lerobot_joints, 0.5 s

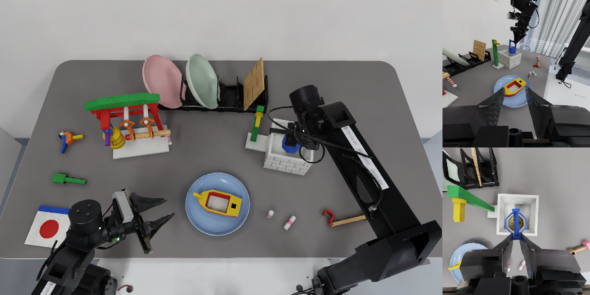R joints 16 94 93 -67 6 24, 366 -226 192, 34 -5 -94, -16 -99 0, 14. L joints -17 29 22 -16 44 10, 177 120 186, 43 -85 -31, -86 -49 12, 40. Camera -3 -9 880, 45 -1 -89, 0 -100 1
{"right_j1.pos": 15.5, "right_j2.pos": 94.3, "right_j3.pos": 92.5, "right_j4.pos": -67.4, "right_j5.pos": 5.9, "right_j6.pos": 24.3, "right_grip.pos": 16, "left_j1.pos": -17.2, "left_j2.pos": 29.4, "left_j3.pos": 21.9, "left_j4.pos": -16.0, "left_j5.pos": 44.2, "left_j6.pos": 10.3, "left_grip.pos": 46}

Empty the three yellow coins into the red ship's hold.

{"right_j1.pos": 20.3, "right_j2.pos": 82.4, "right_j3.pos": 86.3, "right_j4.pos": -72.7, "right_j5.pos": 0.4, "right_j6.pos": 9.2, "right_grip.pos": 0, "left_j1.pos": -32.7, "left_j2.pos": 60.3, "left_j3.pos": 26.1, "left_j4.pos": 11.1, "left_j5.pos": 59.4, "left_j6.pos": 13.3, "left_grip.pos": 46}
